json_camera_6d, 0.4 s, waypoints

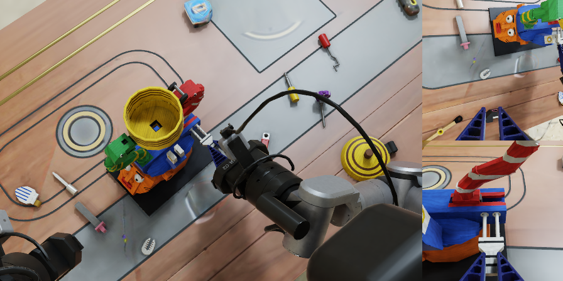R 5 10 1174, -60 -44 67, 73 -64 24, 13. L -218 172 922, 16 -15 98, 74 -64 -22, 15. Camera 1201, 0 -34 -94
{"right": {"position": [0.005, 0.010, 1.174], "rotation": [-0.319, -0.630, -0.708, 0.734, -0.637, 0.236], "gripper": 0.013}, "left": {"position": [-0.218, 0.172, 0.922], "rotation": [-0.658, -0.753, -0.003, 0.735, -0.641, -0.220], "gripper": 0.015}}

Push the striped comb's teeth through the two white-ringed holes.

{"right": {"position": [-0.005, 0.000, 1.177], "rotation": [-0.318, -0.629, -0.709, 0.735, -0.636, 0.235], "gripper": 0.000}, "left": {"position": [-0.218, 0.172, 0.922], "rotation": [-0.657, -0.754, -0.002, 0.736, -0.640, -0.220], "gripper": 0.014}}
